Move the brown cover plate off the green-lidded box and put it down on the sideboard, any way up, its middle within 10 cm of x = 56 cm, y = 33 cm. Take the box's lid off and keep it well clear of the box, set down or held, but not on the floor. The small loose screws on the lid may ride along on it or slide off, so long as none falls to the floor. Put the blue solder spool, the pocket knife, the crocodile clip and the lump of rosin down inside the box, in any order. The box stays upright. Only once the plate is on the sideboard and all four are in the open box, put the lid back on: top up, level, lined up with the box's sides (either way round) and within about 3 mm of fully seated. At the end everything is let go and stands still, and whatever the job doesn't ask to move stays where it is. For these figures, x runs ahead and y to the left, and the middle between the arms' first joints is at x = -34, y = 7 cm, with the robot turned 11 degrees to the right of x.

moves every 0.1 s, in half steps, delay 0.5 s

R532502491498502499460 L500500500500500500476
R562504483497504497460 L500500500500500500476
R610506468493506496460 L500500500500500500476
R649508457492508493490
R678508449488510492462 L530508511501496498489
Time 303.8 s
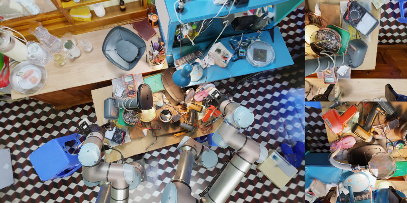C580 R584745302489587547403501476087 L430746264488588546403498478087

R697510442488510492477 L560516522500492494500
R706510439486512492490 L607530539501486490500
R713512437486512492491 L643540551500482485500
R716512435486512492500 L673548563501478482500
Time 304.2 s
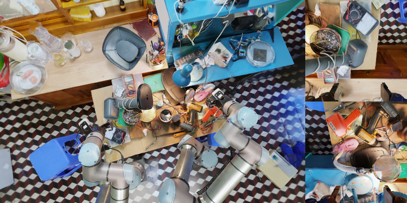C580 R591745300490588546403501477068 L430746264488588546403498478068

R718512434486512492500 L690552570502476480500
R719512432486512492500 L701556573502474480500
R719512432486512492500 L707554575502474480500
R719512432486512492500 L711556576503476478500
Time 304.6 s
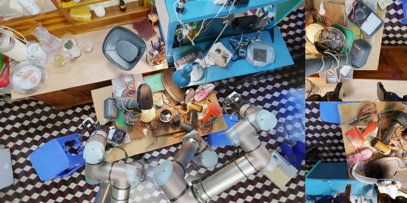C580 R613747294495591542402504481039 L436747267488588546403500475063

R721512433486512492500 L713558577503476478500
R716512435486512492500 L708564579503476478500
R711512438486512492500 L703570582504476478500
R693512443486510492500 L691584587505476476500
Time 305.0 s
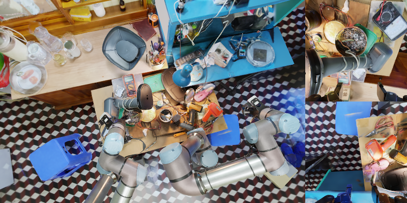C580 R639748287501593536401506486037 L458753275491588546407508465063

R677510447488510492500 L683596593507478475500
R649510455490508493500 L671612597510478474500
R629508461492506493500 L662628601510478474500
R590506473495504496500 L650640604511478472500
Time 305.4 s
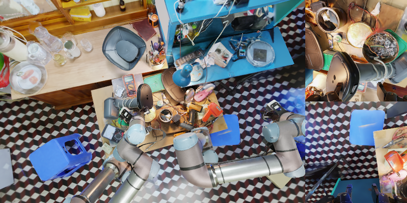C580 R665750279505595531401509490037 L483760284494589546412517456063

R558502482 L642648603512478472500
R532500491 L628652601513480471500
R516500494 L616652600513482471500
R509498497 L596644590513484471500
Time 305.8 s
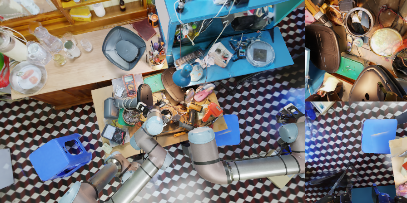C580 R687751273510596525401511494037 L505771296499588548418527449063

R505498497 L580636582513486471500
L558622570512488472500
L540612562512488474500
L517604549511490472500
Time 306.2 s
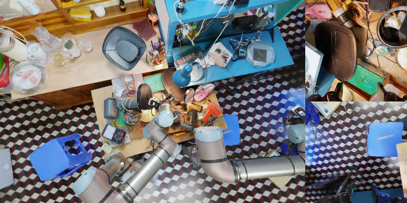C580 R695752270511597524401512495037 L522788308504585552427539443063

L498598541511490472500
L481592530511492470500
L469588520511492470500
L474566511509494478500
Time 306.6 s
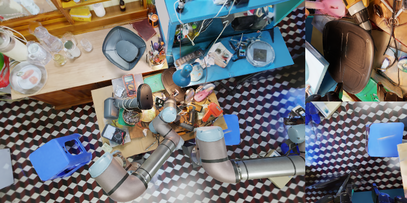C580 R696752270511597524401513495037 L533804319511581558436550442063

L479544506507496485500
L487526502505498491500
L494512500
L496506499
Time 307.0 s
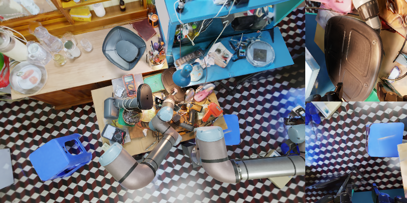C580 R696751270511597524401513495037 L534816324518577562445560442063

hold
hold
hold
hold
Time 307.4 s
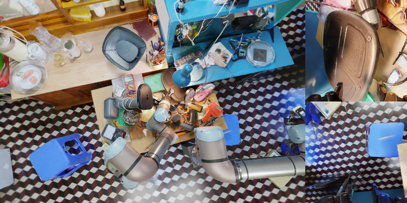C580 R696751270511597524401513495037 L531822325522573565451566443063

hold
hold
L507520519
L514540536
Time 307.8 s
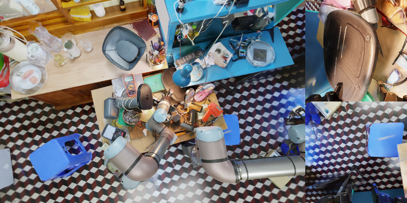C580 R696751270511597524401513495037 L531823325523572565452567443063

L519552549
L521558554
L518548545
L513536533
L508522521
L504512514
L502504507
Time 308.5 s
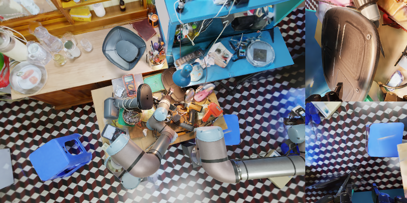C580 R696752270511597524401513495037 L532827328523573565452566443063

L503502505
hold
hold
L501498502500500500460
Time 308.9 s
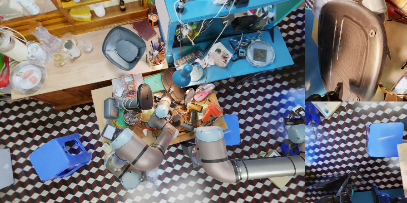C580 R696752270511597524401513495037 L533832332523573565452566443063

L500498500500500500460
L500498500500500500460
hold
L500500500500500500460
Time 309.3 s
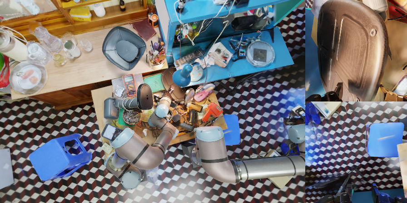C580 R696752270511597524401513495037 L534833333523573565452566443063

L500498500500500500463
L498500499499500502465
L498500499499500502465
L498500499499500502465
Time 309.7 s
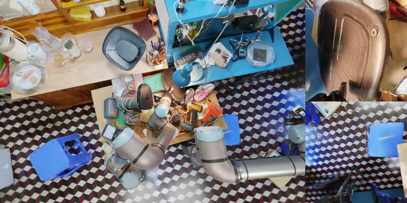C580 R696752270511597524401513495037 L534832333523573565452566443043

hold
hold
hold
hold
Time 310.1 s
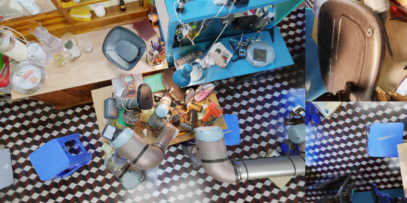C580 R696752270511597524401513495037 L534832333523572565452566443034

hold
hold
hold
hold
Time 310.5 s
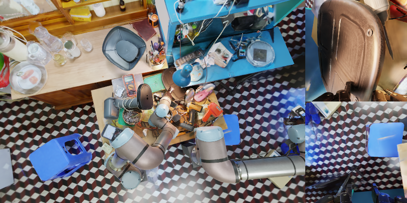C580 R696752270511597524401513495037 L534832333522573565451566443034

L502486501505500497490
L505470504511502497490
L509454505516504496490
L511446505520506496467
L512440508522508496470
L514438508524508497473
L516438511524510497476
L517438512525510495478
L519438512525510495480
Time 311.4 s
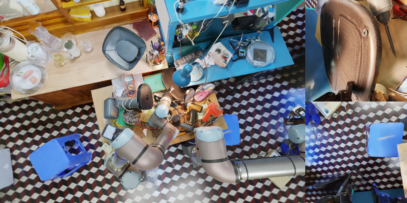C580 R696752270511597524401513495037 L534829334523570567451569446028

L521438513525508495482
L521440513520506496484
L523440515516504496486
L519454512509504498487
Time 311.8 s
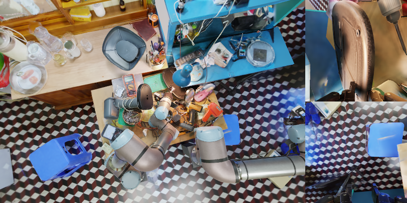C580 R696752270511597524401513495037 L536822335527563573451574454018

L514466508507502498488
L509478505502502499489
L506488502
L504492501
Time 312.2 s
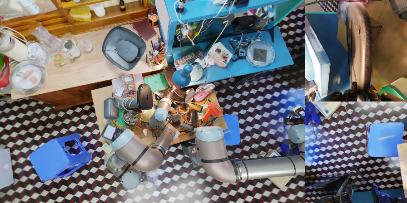C580 R696752270511597524401513495037 L538815337531555577451579463012

L502494501
L502496501
hold
hold
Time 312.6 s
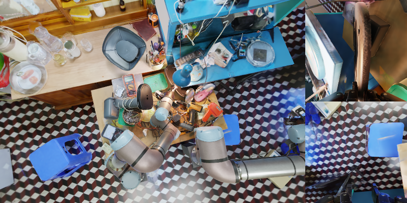C580 R696752270511597524401513495037 L539811338532553579451580466010

hold
hold
L492492477509492498490
L487486452516484496490
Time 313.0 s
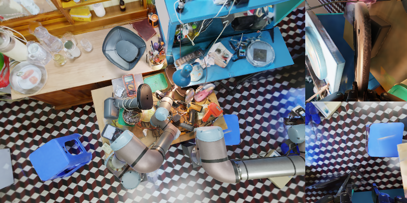C580 R696752270511597524401513495037 L540810338532553579451580466010

L480478427519478499490
L477472411518474501490
L469464407516474509490
L465458408512474516490
L459448413506478523490
L455442420502480530490
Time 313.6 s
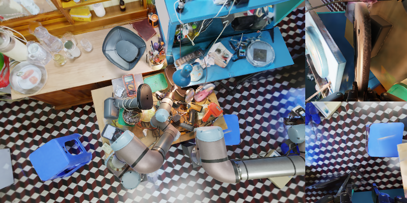C580 R696752270511597524401513495037 L539809336530550581452581467010

L443424426498486535490
L433408432494490540490
L412380438494498542490
L394358443492502541490
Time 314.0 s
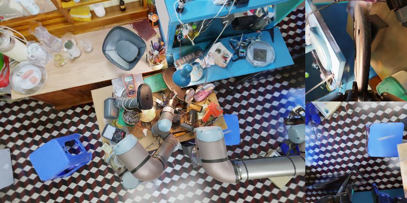C580 R696752270511597524401513495037 L536805325520545587453583468010

L373342451495506532490
L358332457495508524490
L342332463500506506490
L335332467502506492490
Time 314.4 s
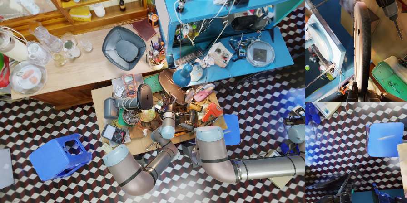C580 R696752270511597524401513495037 L530795316508547588445576464010

L323342470506502479490
L314350471510500467490
L304368472515496458490
L293384473516494453490
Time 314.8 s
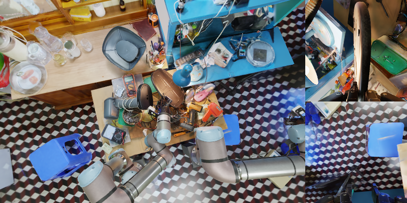C580 R696752270511597524401513495037 L514774310503550586434566464010

L284406477517492451490
L275424478517490451490
L268448480518488453490
L263464483518486455490
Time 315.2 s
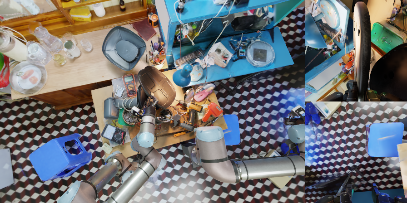C580 R696752270511597524401513495037 L495758307507548587439572466010

L260486484517484459490
L258500486515482463490
L257514488514480467490
L257526489514480469490
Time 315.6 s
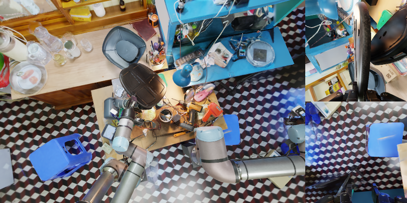C580 R696752270511597524401513495037 L470746305514540591457585469010

L257540494512478472490
L260550499512478472490
L264564508511480476490
L268576516511480478490
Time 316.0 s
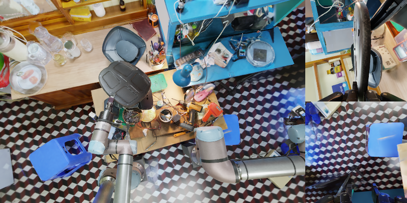C580 R696752270511597524401513495037 L441743304514531594475593473010

L280594530508482481490
L291610542507484485490
L317632560503488490490
L338650574499492496490
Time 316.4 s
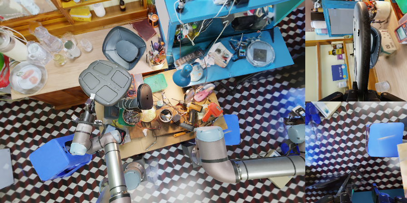C580 R696752270511597524401513495037 L412746303509524597488597477010

L368668592497500503490
L392682603493504508490
L418692611492510514490
L436696615490516518490
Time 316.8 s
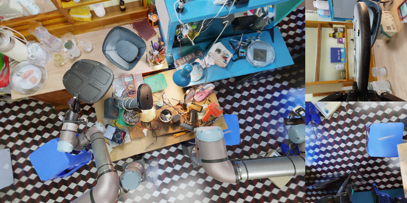C580 R696752270511597524401513495037 L386756307503520598498598480010

L456688606490518518490
L471678598492520519490
L482664574493516515490
L490652553495514511490
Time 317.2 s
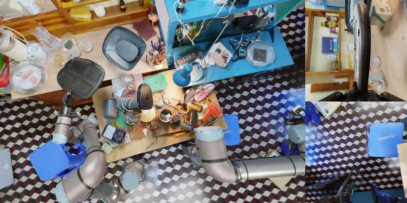C580 R696752270511597524401513495037 L369774317502521598498598479010

L497632532496508507490
L499616518497506503490
L502598509
L503586505
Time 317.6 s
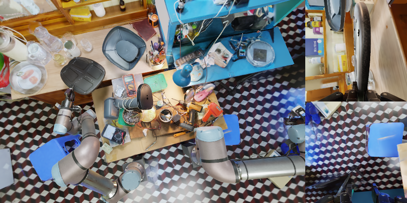C580 R696752270511597524401513495037 L362796330507525597489597476010

L501576502
L502572501
L502570501
L502568501
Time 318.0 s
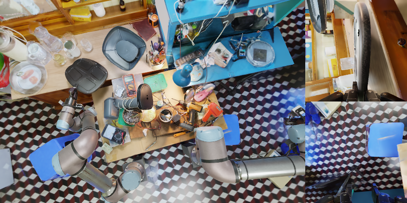C580 R696752270511597524401513495037 L361812335510526596484596475010

L502558501
L502548501
L502534501
L502524501
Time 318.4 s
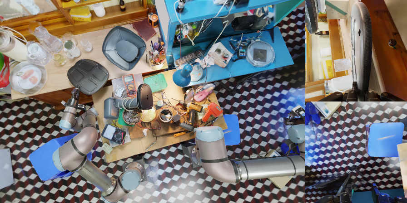C580 R696752270511597524401513495037 L361821335510526596484596476011

L502518501
L502514501
L502512499
L502512499
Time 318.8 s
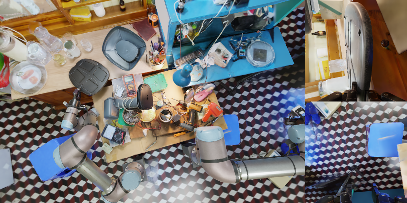C580 R696752270511597524401513495037 L361827335510526596484596476013

L502512499
L502512499
L502512499498500499540
L502512499498500499540
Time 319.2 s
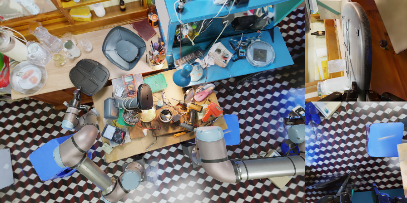C580 R696752270511597524401513495037 L361828335510526596484596476013

L502512501498500499540
L502512501498500499540
L502510501498500499538
L502508501498500499524
L502506501500500500509
L501504498500500500507
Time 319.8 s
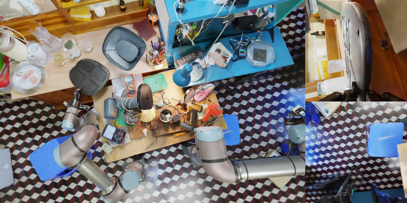C580 R696752270511597524401513495037 L361828335510526596484596476017

hold
hold
hold
hold
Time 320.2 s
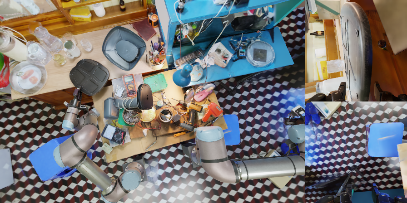C580 R696752270511597524401513495037 L361829335510527596484595475058

hold
hold
hold
hold
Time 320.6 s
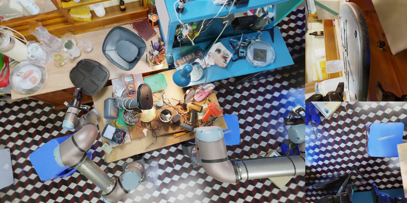C580 R696752270511597524401513495037 L361830335510527596484595475059

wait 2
L498490479
L495482455
L494472442497500497500
L496464438497498495500
L499454449494498492500
L500446458491498489500
L510428466484496483500
L517410470481494480500
L535396469476490476500
L546388466475486474500
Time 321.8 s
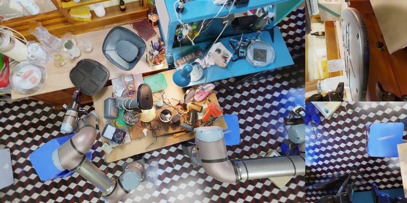C580 R696752270511597524401513495037 L361827329510527596485595474059

L574380462473482473500
L597376456473476473500
L628374451471468470500
L653372448471462470500
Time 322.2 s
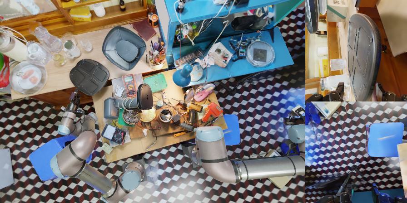C580 R696752270511597524401513495037 L362818324511533594492594468059

L675376446474456469500
L688380444476454470500
L696384444478452468500
L701388443478452468500
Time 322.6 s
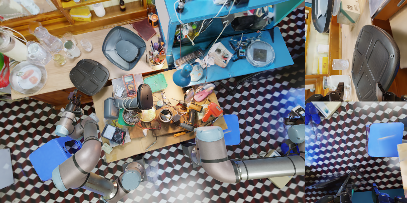C580 R696752270511597524401513495037 L369805320508541591504591459059

L705394445480452469500
L707396445480452469500
L708402446480452469500
L710404446481452471500
